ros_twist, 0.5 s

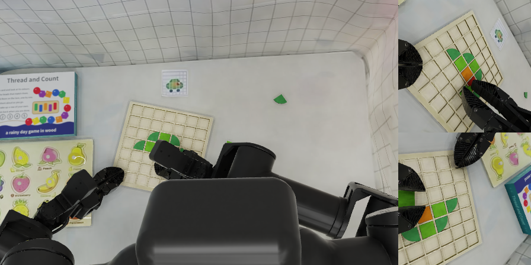R 236 93 39, 30 48 -82, 84 -54 -1, 21. L 217 210 21, 41 -59 -70, -82 -57 0, 0. Camera 95 17 1264, 16 -2 -99, -10 -99 0

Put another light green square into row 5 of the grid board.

right_twist: {linear: {x: 0.012, y: 0.029, z: -0.017}, angular: {x: -0.02, y: 0.00, z: 0.29}}
right_gripper: {position: 0.014}
left_twist: {linear: {x: 0.000, y: 0.000, z: 0.000}, angular: {x: 0.00, y: 0.00, z: 0.00}}
left_gripper: {position: 0.000}
